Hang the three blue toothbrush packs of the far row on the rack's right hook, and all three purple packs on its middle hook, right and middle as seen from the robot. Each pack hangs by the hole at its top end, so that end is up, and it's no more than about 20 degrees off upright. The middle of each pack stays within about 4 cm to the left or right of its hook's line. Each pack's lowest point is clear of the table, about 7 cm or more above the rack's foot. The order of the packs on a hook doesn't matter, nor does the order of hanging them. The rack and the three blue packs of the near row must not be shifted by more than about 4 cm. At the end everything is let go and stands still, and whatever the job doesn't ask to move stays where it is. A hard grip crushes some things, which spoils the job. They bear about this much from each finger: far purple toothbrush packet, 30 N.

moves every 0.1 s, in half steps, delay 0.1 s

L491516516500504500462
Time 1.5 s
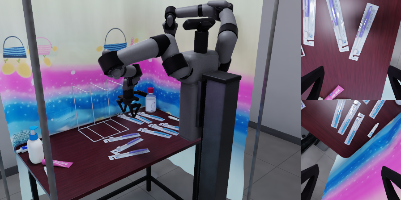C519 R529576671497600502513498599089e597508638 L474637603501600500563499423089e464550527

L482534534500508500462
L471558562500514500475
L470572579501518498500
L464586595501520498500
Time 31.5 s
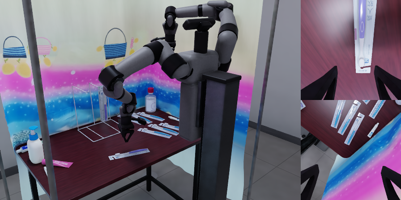C519 R529576671497600502513498599089e597508638 L468672594495600502536503407051e464566525

L509556489498496493500
L507532504
L502512504
hold
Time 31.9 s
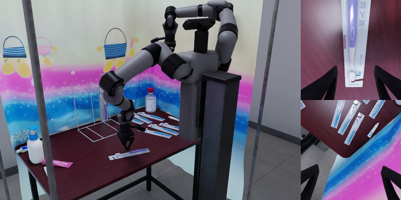C519 R529576671497600502513498599089e597508638 L469680591500600499539499408051e464571526

L497502500
L497502500
L496502499
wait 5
L498518499500504500500
L497530497500506500500
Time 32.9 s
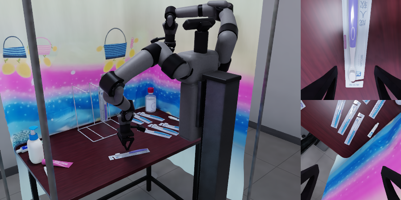C519 R529576671497600502513498599089e597508638 L469681591500600500539499408051e465571526

L498528499
L503522505
L501520508
L502520504
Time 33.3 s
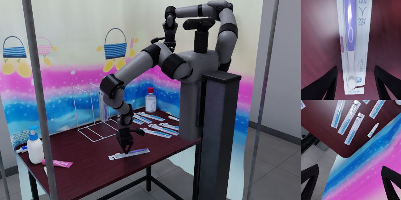C519 R529576671497600502513498599089e597508638 L468686590500600499537499407051e465574527

L506514502
L502510504
L500508506
L500510506
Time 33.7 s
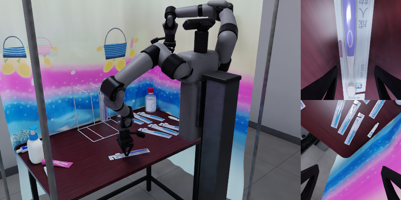C519 R529576671497600502513498599089e597508638 L468689590501600499537499407051e465576527

L503506505
L502506504
L502506504
L502506504
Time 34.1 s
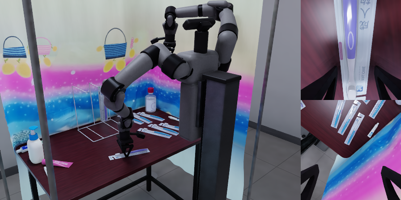C519 R529576671497600502513498599089e597508638 L468690590501600499537499407051e465577528

L503506505
L500504506502502501495
L500502506502502501495
L502502504502502501492
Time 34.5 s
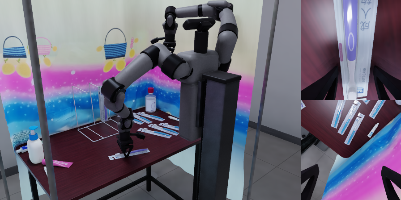C519 R529576671497600502513498599089e597508638 L468691590500600500537499407048e465578528

L503502500500500500492
L503502500500500500492
L503502500500500500492
L503502500500500500495
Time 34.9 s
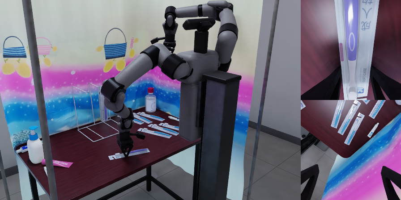C519 R529576671497600502513498599089e597508638 L468691591500600500537500407040e465578528

L503502500500500500495
L503502500500500500506
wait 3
L502478501
L502456501
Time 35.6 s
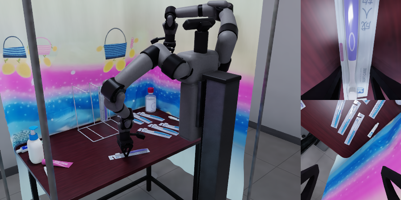C519 R529576671497600502513498599089e597508638 L469691591500600500537500407039e465577528

L494424513502510510500
L471404515502516523500
L463400537506530536500
L460410550508538543500
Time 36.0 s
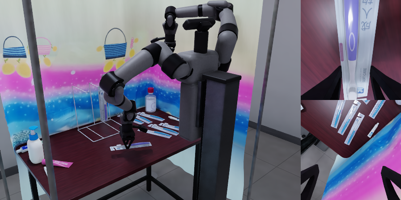C519 R529576671497600502513498599089e597508638 L469678595492600503526505404039e464570527

L463416556508540546500
L464414558509540545500
L467412564512542544500
L468412565511544546500
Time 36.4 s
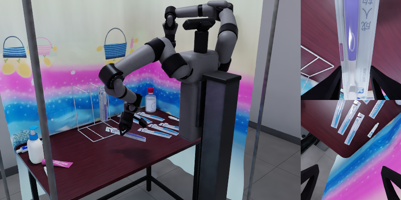C519 R529576671497600502513498599089e597508638 L462662605465592516495515401039e464563528

L474416562509544545500
L475414563511544543500
L474412562509542545500
L474414562509542545500
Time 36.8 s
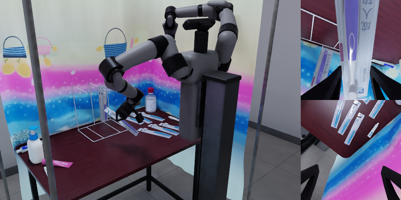C519 R529576671497600502513498599089e597508638 L457647617447577536460514410039e464556529

L475416560511542543500
L472418558509542542500
L473436550509534536500
L472450545510528532500
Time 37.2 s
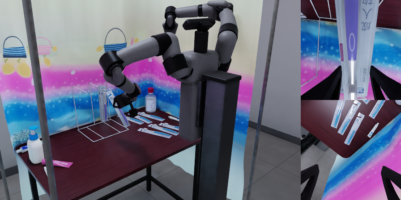C519 R529576671497600502513498599089e597508638 L453632629441557557433505426039e465551530

L476482535507516519500
L477502530509506511500
L486504520507502504500
L499498510
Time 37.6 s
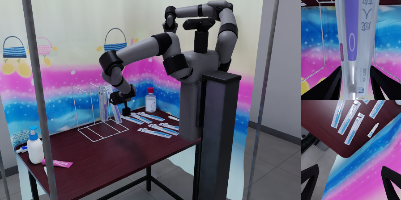C519 R529576671497600502513498599089e597508638 L447629635440546565426498433039e464551533

L500494503
L499492502
L499492502
L499492502
L499494502
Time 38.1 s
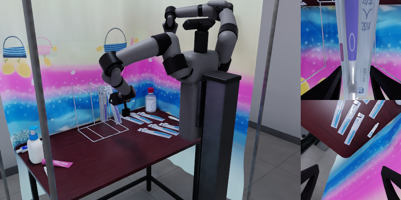C519 R529576671497600502513498599089e597508638 L447629636441546566425499434039e464552533

L500496500
hold
hold
hold
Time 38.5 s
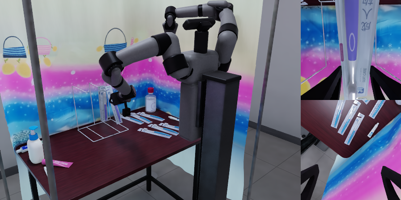C519 R529576671497600502513498599089e597508638 L448629636441546566425499434039e464552533

hold
L495502503502500501500
L489506507503500503500
L491504508
L495506509503502503500
L498506509
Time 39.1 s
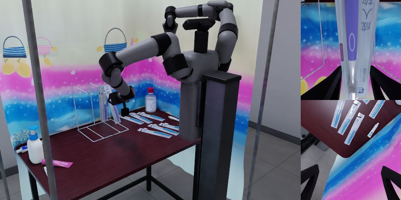C519 R529576671497600502513498599089e597508638 L446629637440544567425500433039e464553534

L495508509503502503500
L496506507
L497506510503502503500
L495506509
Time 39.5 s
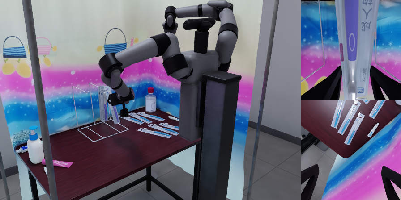C519 R529576671497600502513498599089e597508638 L445630638440542568425500434039e463555535

L496504507
L502502504
L502500504
hold
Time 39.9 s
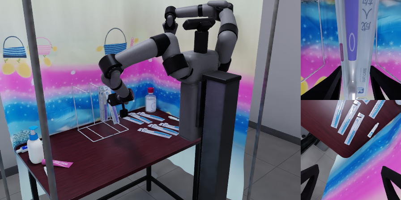C519 R529576671497600502513498599089e597508638 L444630639440541568425500434039e463555535

hold
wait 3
L497504503
L495506503502500501500
L493508505503502503500
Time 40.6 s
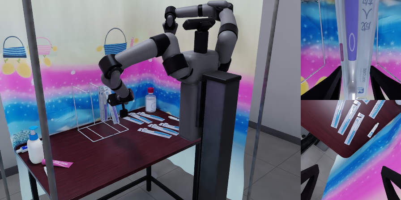C519 R529576671497600502513498599089e597508638 L444631639440541569425500434039e463556536

L495508506
L494506508504500501500
L495504509
L496506507504502501500
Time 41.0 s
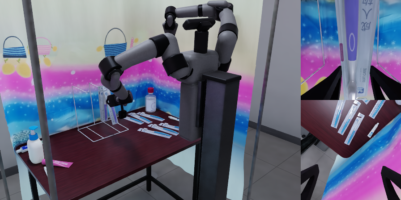C519 R529576671497600502513498599089e597508638 L443632640440539570424500435039e463558537

L495506506
L495504503
L496504505503500503500
L496504507
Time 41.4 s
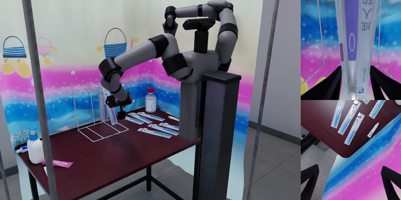C519 R529576671497600502513498599089e597508638 L442633642440537571423501436039e462560538

L496506505
hold
hold
hold
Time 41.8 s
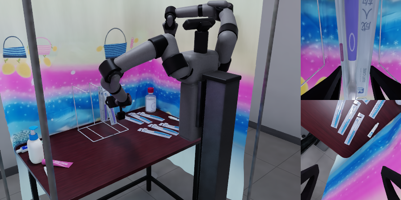C519 R529576671497600502513498599089e597508638 L441633642440535572423501436039e462561539

hold
L496504505505500504500
L491508511509500508500
L491510513511500509500
L493508515512500508500
L489502517512498510500
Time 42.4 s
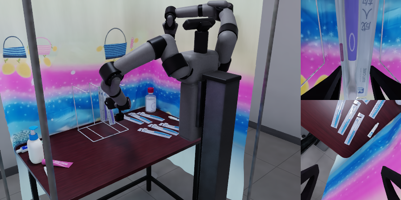C519 R529576671497600502513498599089e597508638 L440634645439528574423501437039e462565541

L487504515511498509500
L490504515511500509500
L490502515511500509500e503514531
L495502509506500505517e502504525
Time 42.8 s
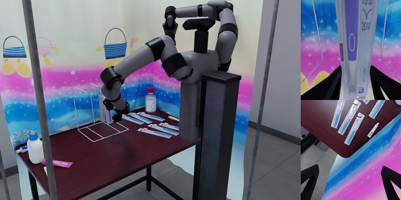C519 R529576671497600502513498599089e597508638 L437635648437517576423501436039e462570544

L503502505502500501517
L499498502500498500512
hold
hold
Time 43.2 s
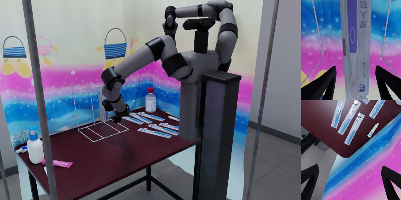C519 R529576671497600502513498599089e597508638 L437636648437515577423501437055e463571547

hold
hold
L513498482
L528494464
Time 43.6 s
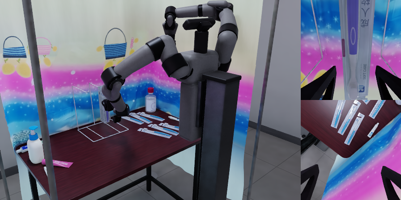C519 R529576671497600502513498599089e597508638 L437635648437515576423501436055e463570546

L540490431495496496500
L531486405494490495500e502440460
L513482383488480487500e507422448
L498480372483472480500
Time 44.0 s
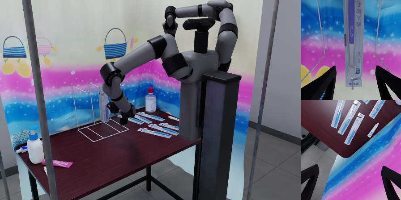C519 R529576671497600502513498599089e597508638 L445635637436520574425502434055e463565541

L472476366479464475500
L463490358474460472500
L464494372474464475500
L470490396480470478500
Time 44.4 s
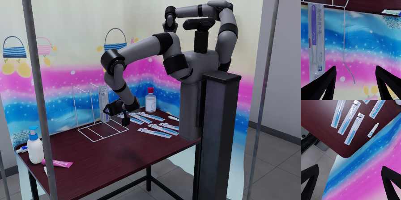C519 R529576671497600502513498599089e597508638 L443633609426545550445503416055e468548526

L480492425486478483500
L487496441491484489500
L495498472495494496500
L499500486
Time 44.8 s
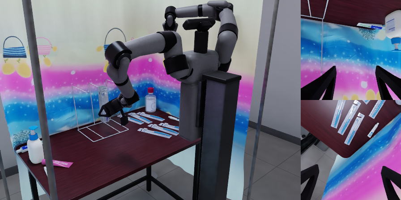C519 R529576671497600502513498599089e597508638 L439632595425556535458500409055e473540517

L501502496
L501500496
L501502496
L501502496
hold
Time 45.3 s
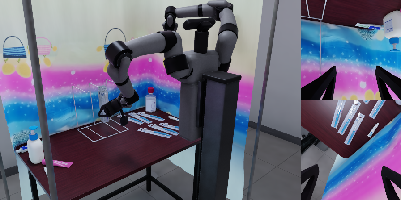C519 R529576671497600502513498599089e597508638 L439632594425557534458500409055e474540517

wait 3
R496502502e497502503
R485506508503496500500e490506512
R470514519506494500500e478514523
R456526531507492501500e466526537
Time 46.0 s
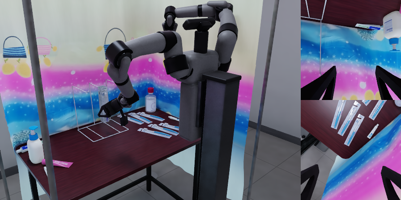C519 R528576671496600502512498599089e597508638 L439632594425557534458500409055e474540516

R440540533509488502500e457538548
R426548537507486504500e448550555
R415558538508488506500e441564560
R408568537506490508500e438578560
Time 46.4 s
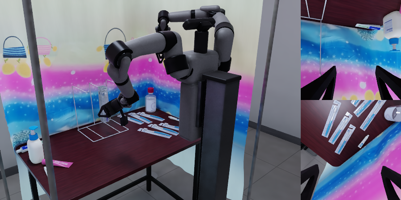C519 R515582679493599510504491599089e588517648 L439632594425557534458500409055e474540516

R402580535507492511500e437594559
R401588534503496515500e439608556
R406596533500500518500e444620547
R415604535497506519500e449630538
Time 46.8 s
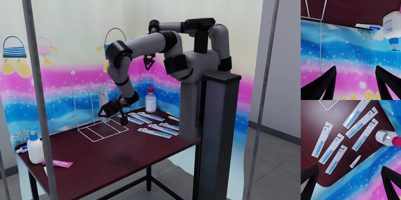C519 R495595687482597515501485599089e576535659 L439632594425557534458500409055e474540516

R428614533496512517500e452638525
R443624530493518515500e458642512
R461634527491524513500e467644498
R484642525489528509500e475640486
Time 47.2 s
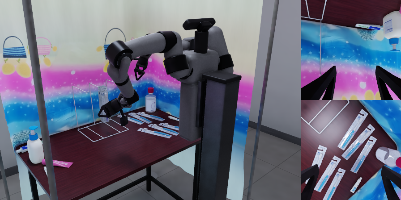C519 R481614696471594516513487598089e568560663 L439632594425557534458500409055e474540516

R503650518488530505500e481632476
R521652512486532501500e487620468
R531648503486532498500e491608461
R541638495487530494500e495594459
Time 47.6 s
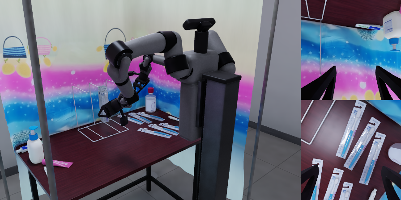C519 R482638701471594516532494594089e565582660 L439632594425557534458500409055e474540516

R543624487488526492500e497580461
R541602482490520494500e500562466
R533576483491516495500e502546473
R521546491495510496500e500526482
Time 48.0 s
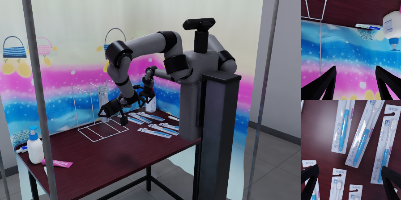C519 R492663700478597513550500587089e564598652 L439632594425557534458500409055e474540516

R505520497e499512492
R498504499
hold
hold
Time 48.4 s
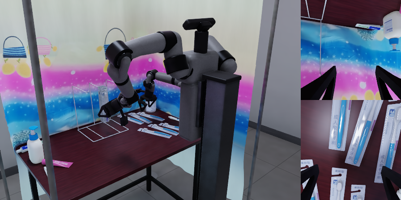C519 R493668699481597512553500585089e564601650 L439632594425557534458500409055e474540516

hold
R489504501508504509460
R477508496514506517460
R463524485518510528474
R457534479521514534494
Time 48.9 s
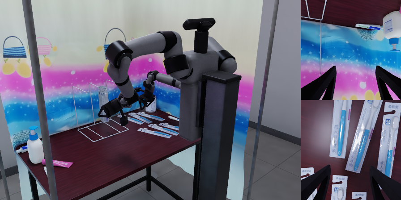C519 R491667700475595518555499584055e565605648 L439632594425557534458500409055e474540516

R462548483518514528500
R463560487513512522500e486546439
R479558498507506511500e475524458
R480548493498500506500
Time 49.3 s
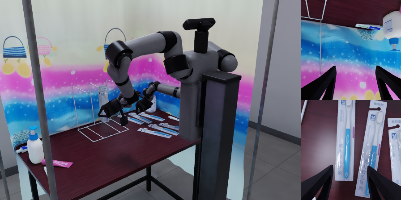C519 R482676699459584536563498578048e566616637 L439632594425557534458500409055e474540516

R491528495
R497506503
R493490505
R493492505
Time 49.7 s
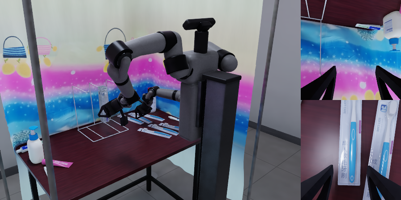C519 R482682697459585533563500578048e564617635 L439632594425557534458500409055e474540516

R495494503
R496494505
R497496503
hold
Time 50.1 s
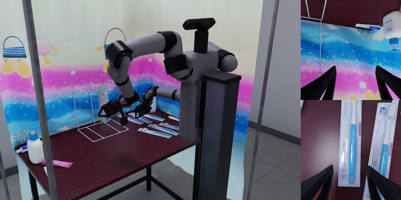C519 R481682698458584534562500578048e564617635 L439632594425557534458500409055e474540516

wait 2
R497512500
R495522503
R496526499
R497520500
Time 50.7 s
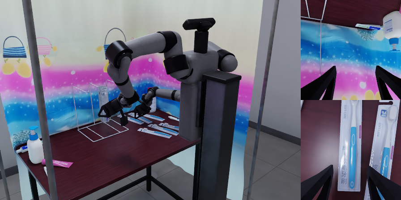C519 R480683698457584534562500578048e563616635 L439632594425557534458500409055e474540516

R494514500e483500489
R495512503e483500489
R495516496
R498524490
